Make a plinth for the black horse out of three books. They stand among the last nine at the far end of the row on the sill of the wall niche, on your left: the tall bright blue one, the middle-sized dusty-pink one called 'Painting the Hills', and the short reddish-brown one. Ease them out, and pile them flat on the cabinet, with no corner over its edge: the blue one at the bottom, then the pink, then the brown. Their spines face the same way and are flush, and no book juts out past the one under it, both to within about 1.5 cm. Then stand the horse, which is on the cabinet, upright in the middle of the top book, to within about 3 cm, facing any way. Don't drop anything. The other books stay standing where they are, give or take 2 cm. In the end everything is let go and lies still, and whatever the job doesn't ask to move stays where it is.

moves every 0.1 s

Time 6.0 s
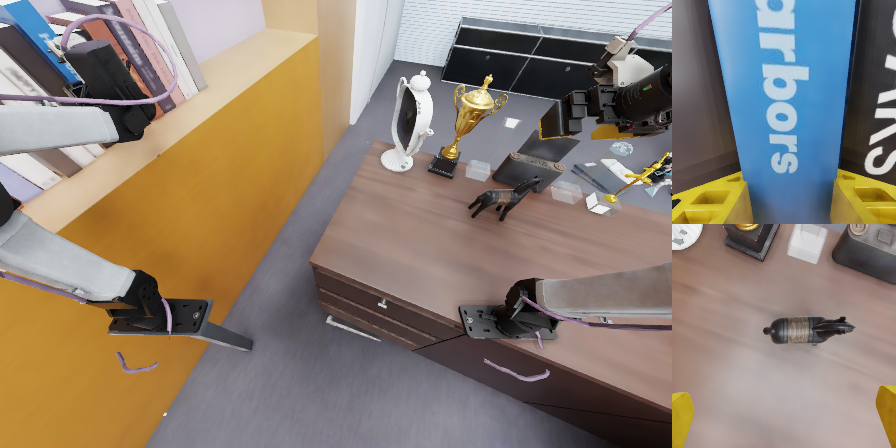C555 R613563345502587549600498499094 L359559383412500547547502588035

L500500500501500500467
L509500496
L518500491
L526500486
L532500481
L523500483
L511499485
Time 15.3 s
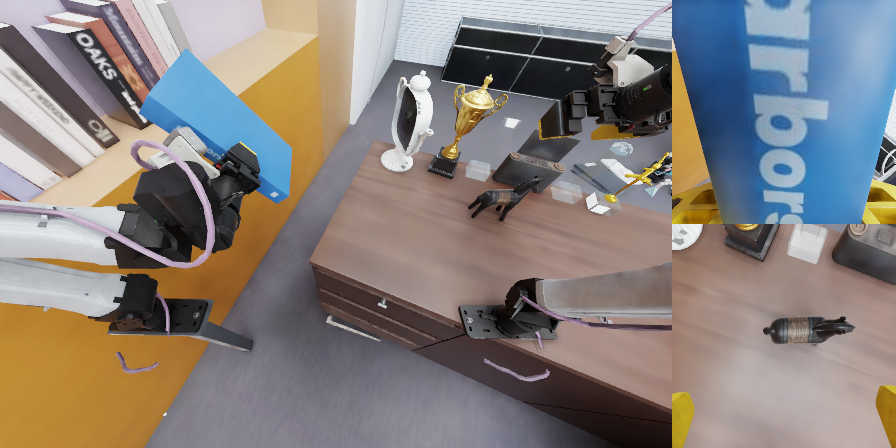C555 R613563345502587549600498499094 L454569337492500600580441507035

L539519486501512484490
L538517485501512483490
L538517484500512483490
L538518484500511482490
L538519484499511483490
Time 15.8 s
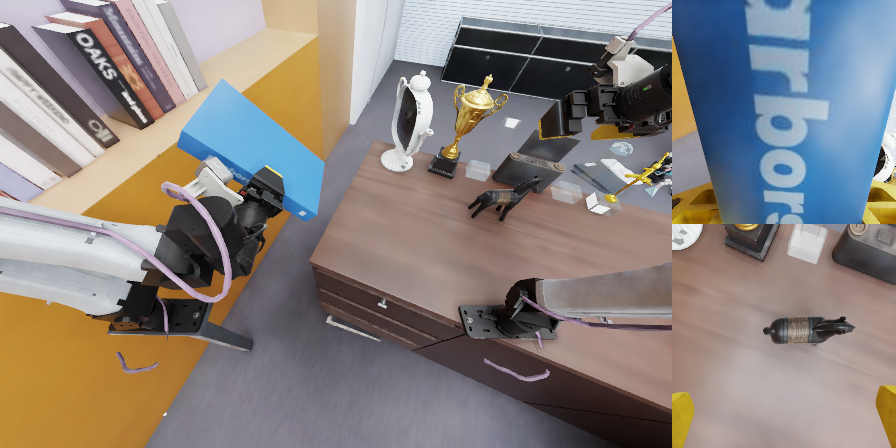C555 R613563345502587549600498499094 L468576330506500600570428496035

L539521483499511483490
L539519482498510482490
L539518482498510481490
L540517482498509481490
L540515481497508480490
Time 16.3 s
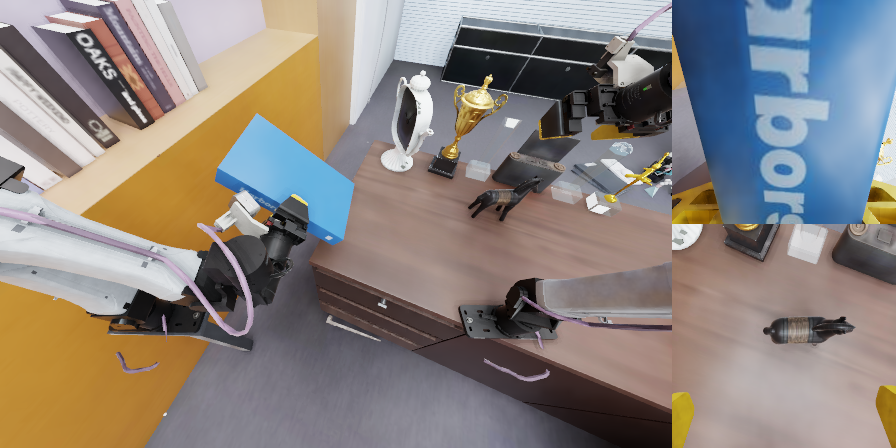C555 R613563345502587549600498499094 L481586322518501598557419490035

L540514481497508480490
L539515480497508480490
L539518481496507480490
L538519481496506481490
L538519480495506481490
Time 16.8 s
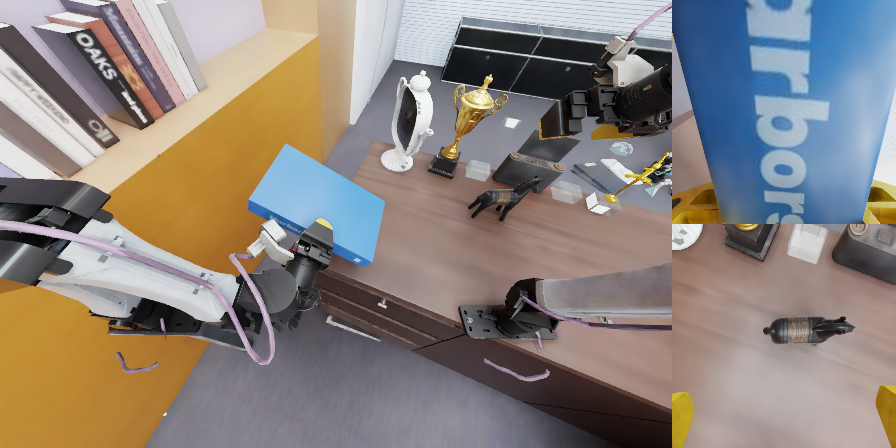C555 R613563345502587549600498499094 L495595313527500596540409489035

L537520479495506482490
L535521479495505483490
L535523479495505483490
L535525479495504484490
L534525480495504484490
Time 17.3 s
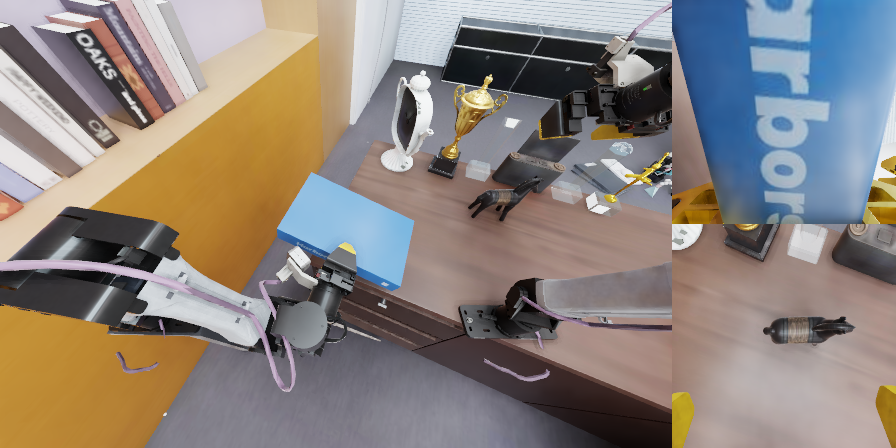C555 R613563345502587549600498499094 L508603304534500594522403492035

L532526479495503484490
L531528479495503484490
L527527481495502486490
L522532486495501488490
L517534490496501491490
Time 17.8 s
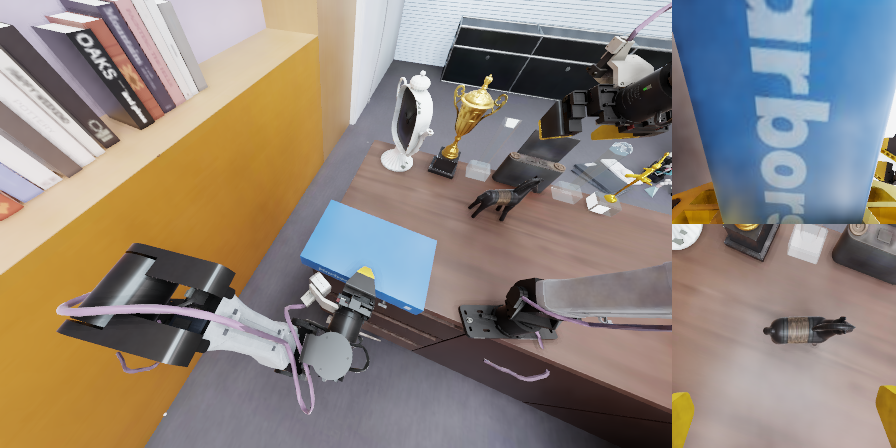C555 R613563345502587549600498499094 L519613296539500592506400497035

L511529495497500493490
L506530498498500496490
L503527499499500497490
L503525500
L503521500
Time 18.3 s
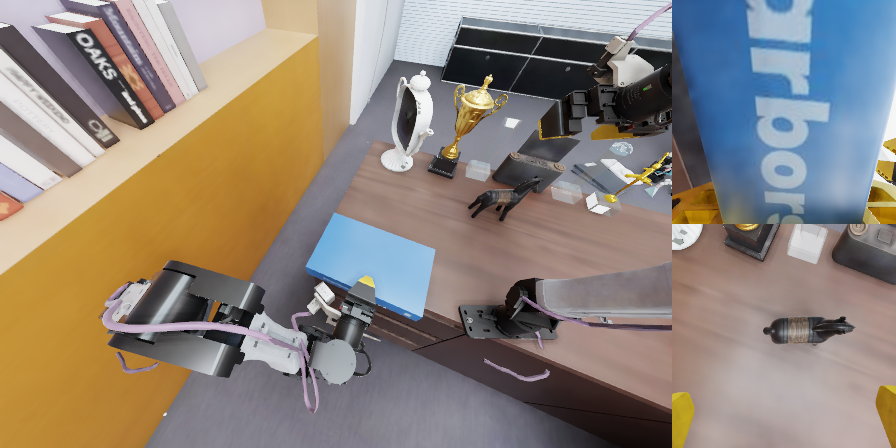C555 R613563345502587549600498499094 L520623295539500592503400499035

L503519500
L503516500
L503516500
L502518500
L502518500
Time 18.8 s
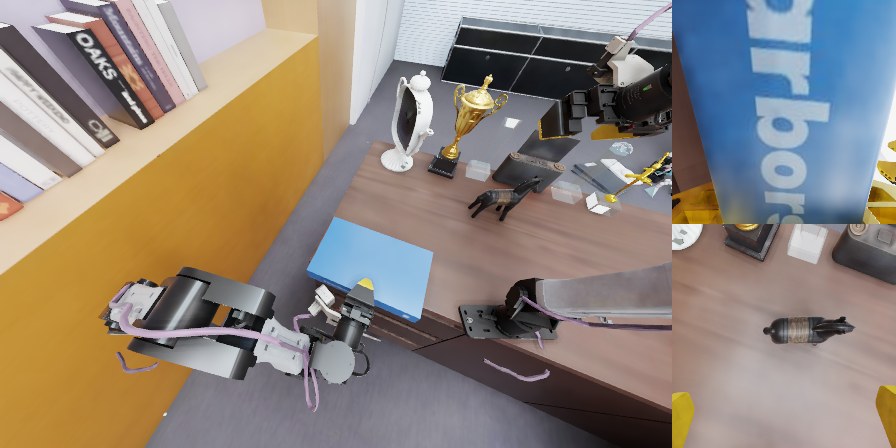C555 R613563345502587549600498499094 L521626295539500592501400499035

L502517500
L502517500
L502514500
L502512500
L501510500
